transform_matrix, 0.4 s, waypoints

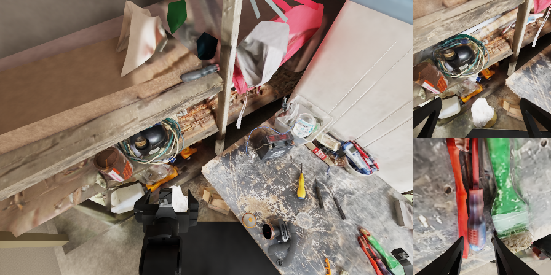R 106 -589 40, 7 -13 -99, 23 -96 15, 38. L 329 126 290, 86 9 -50, 3 -99 -14, 99. Base. Camera 219 24 790, 49 1 -87, 0 -100 -1
right matrix: 0.970 0.233 0.073 0.106 0.241 -0.962 -0.132 -0.589 0.039 0.145 -0.989 0.040; gripper: 0.038
left matrix: 0.510 0.027 0.860 0.329 -0.106 -0.990 0.093 0.126 0.853 -0.139 -0.502 0.290; gripper: 0.099
base: 0.000 0.000 0.000

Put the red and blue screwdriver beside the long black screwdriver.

right matrix: 0.973 0.223 0.068 0.102 0.230 -0.964 -0.134 -0.590 0.036 0.146 -0.989 0.024
left matrix: 0.511 0.020 0.859 0.329 -0.110 -0.990 0.089 0.125 0.852 -0.140 -0.504 0.290
base: 0.000 0.000 0.001
